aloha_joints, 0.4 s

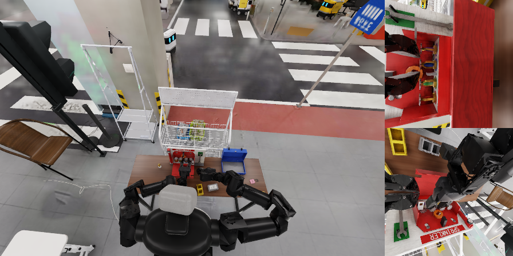R joints -54 -77 69 -144 -26 33 24, 395 -90 267, 41 63 -67, 85 0 52, 0. L joints -36 29 -70 -115 -111 -15 -80, 510 10 199, 89 0 -46, 0 100 0, 32. Camera -45 -56 1357, 62 2 -79, 5 -100 1
[-0.631, 0.503, -1.226, -2.001, -1.935, -0.260, -1.389, 0.32, -0.943, -1.349, 1.205, -2.512, -0.462, 0.574, 0.413, 0.00]

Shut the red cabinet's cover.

[-0.733, 0.634, -1.015, -2.180, -1.390, -0.416, -1.586, 0.31, -0.644, -1.161, 1.290, -2.534, -0.668, 0.603, -0.339, 0.00]
